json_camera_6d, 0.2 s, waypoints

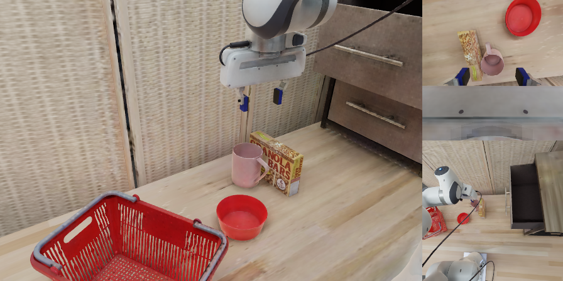R 116 -90 760, 1 87 49, -90 22 -37, 80. Camera 566, 1 -86 -51
{"arm": {"position": [0.116, -0.090, 0.760], "rotation": [0.429, 0.441, -0.788, -0.903, 0.220, -0.369], "gripper": 0.080}}

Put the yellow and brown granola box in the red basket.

{"arm": {"position": [0.124, -0.082, 0.764], "rotation": [0.438, 0.421, -0.795, -0.899, 0.223, -0.377], "gripper": 0.064}}
